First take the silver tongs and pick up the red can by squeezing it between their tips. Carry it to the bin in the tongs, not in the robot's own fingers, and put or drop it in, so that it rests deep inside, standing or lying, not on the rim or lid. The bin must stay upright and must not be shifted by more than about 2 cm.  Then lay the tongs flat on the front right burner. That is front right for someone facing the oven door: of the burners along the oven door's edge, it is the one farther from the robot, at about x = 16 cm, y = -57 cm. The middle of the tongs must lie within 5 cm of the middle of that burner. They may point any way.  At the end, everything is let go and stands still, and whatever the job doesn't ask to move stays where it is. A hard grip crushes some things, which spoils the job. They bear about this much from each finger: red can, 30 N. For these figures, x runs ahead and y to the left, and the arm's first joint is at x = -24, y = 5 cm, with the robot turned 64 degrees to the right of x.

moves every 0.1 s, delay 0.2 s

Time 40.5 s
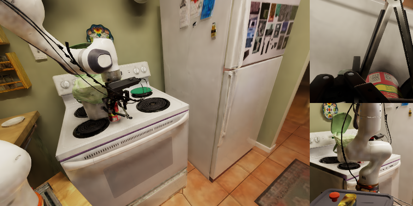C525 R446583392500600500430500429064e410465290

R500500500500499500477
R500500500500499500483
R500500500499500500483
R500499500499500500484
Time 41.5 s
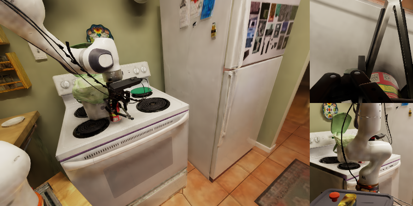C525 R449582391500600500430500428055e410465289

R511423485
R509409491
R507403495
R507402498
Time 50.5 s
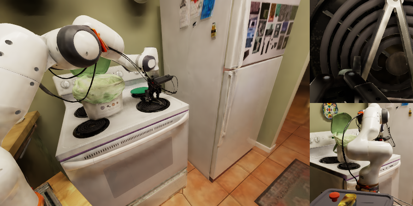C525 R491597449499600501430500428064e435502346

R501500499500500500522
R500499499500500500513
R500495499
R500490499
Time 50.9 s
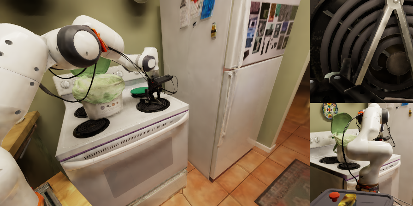C525 R491597449499600501430500428086e435502346

R501475498
R501462496
R502446491
R503434487
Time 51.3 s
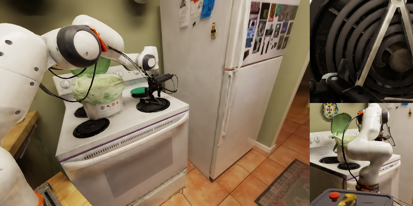C525 R492595450499600502430501428087e435502346

R504436484
R505443483
R504460485
R502474487
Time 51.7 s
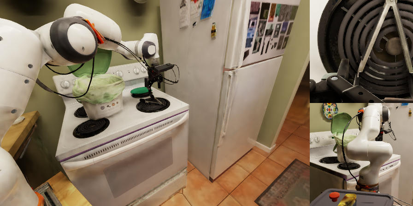C525 R494577449499600503430502429087e435498343

R500488489497500500500
R498495491497500500500
R498498491497500500500
R498498492497500500500
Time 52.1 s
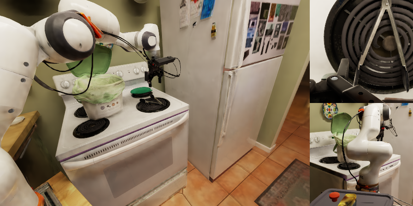C525 R495568448499600503430502429087e435496342

R498498492497500500500
R498498492497500500500
R499497493
R499497495
R499497497
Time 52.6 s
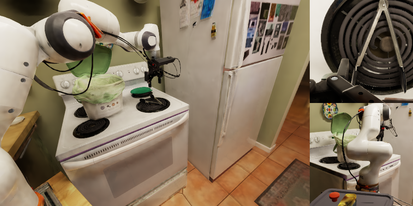C525 R495569447498600502430500429087e435496342

R499498498
hold
hold
hold
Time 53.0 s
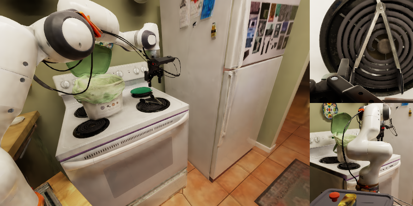C525 R495568446499600501430500428087e435496341

hold
hold
hold
hold
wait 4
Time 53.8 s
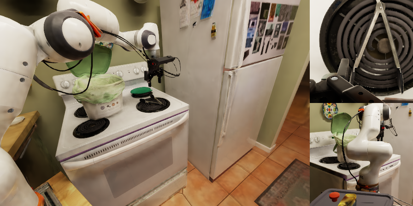C525 R495568446499600501430500429087e435496341

hold
hold
hold
hold
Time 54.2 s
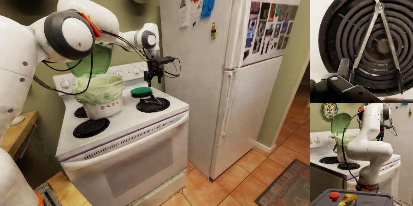C525 R494568445499600500430499429087e435496341

done
